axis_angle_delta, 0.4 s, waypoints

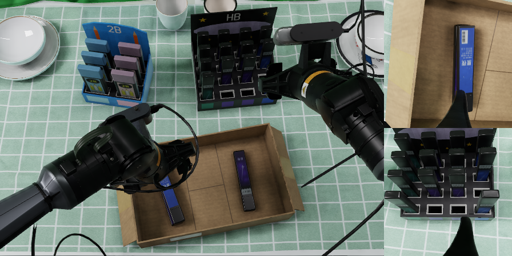R 382 -157 214, 64 14 -76, 15 -99 -6, 61. L 227 62 139, 16 -15 -98, 34 -92 19, 63. Camera 4 -2 851, 39 2 -92, 1 -100 -1

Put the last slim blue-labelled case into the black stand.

right position: 0.0 0.0 0.1; rotation: 0.05 -1.00 0.08 0.2; gripper: 6.1
left position: 1.0 0.2 -9.9; rotation: 0.69 0.73 0.03 12.2; gripper: 4.2
